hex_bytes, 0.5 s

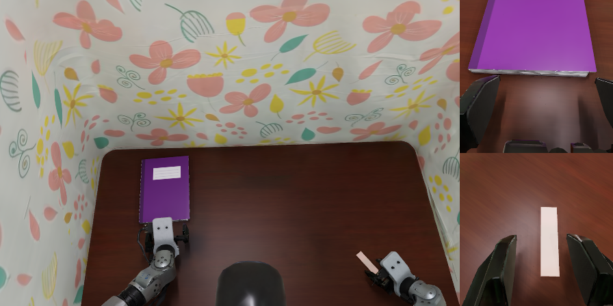R 371 1095 259, -45 67 59, 79 -2 62, 40. L -187 1084 370, -7 56 82, 100 1 8, 81. Camera 1135, -1 87 49, 100 1 0

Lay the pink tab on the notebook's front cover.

7828658037C780C85284480080080080080080000B
